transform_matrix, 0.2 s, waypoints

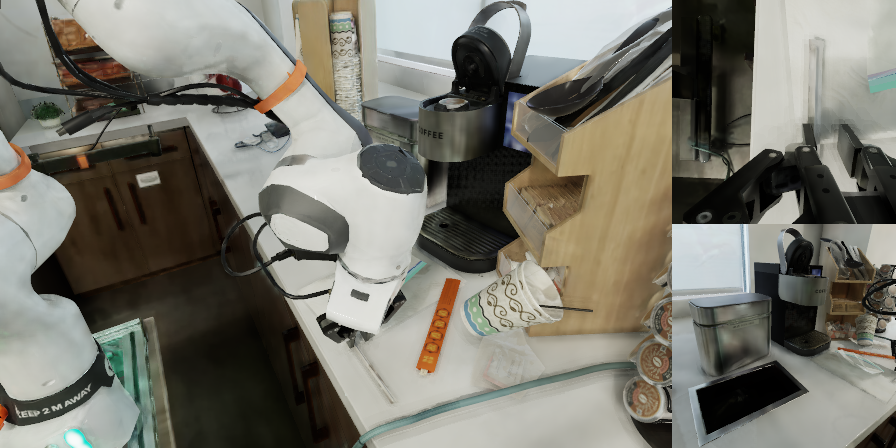R 405 -105 18, 0 33 -94, 100 0 0, 24. Camera 204 -545 500, 34 80 -50, 90 -43 -9
matrix: -0.002 1.000 -0.001 0.405 0.944 0.002 0.330 -0.105 0.330 0.000 -0.944 0.018; gripper: 0.024

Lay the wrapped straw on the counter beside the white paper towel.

matrix: -0.001 1.000 -0.003 0.407 0.943 0.002 0.332 -0.109 0.332 -0.003 -0.943 0.044; gripper: 0.064
